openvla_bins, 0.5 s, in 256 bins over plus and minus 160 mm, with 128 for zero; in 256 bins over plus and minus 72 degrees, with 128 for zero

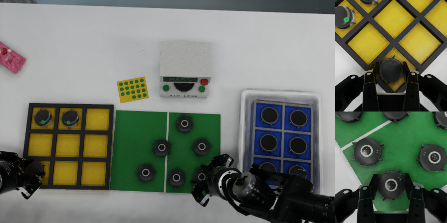R 86 169 1081, -35 3 94, 56 -80 23, 46. L -345 150 1073, 31 -2 95, 69 69 -21, 46. Camera 1101, 0 -28 -96

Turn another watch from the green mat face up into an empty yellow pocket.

128 128 128 128 128 128 83 129 128 126 128 128 128 178
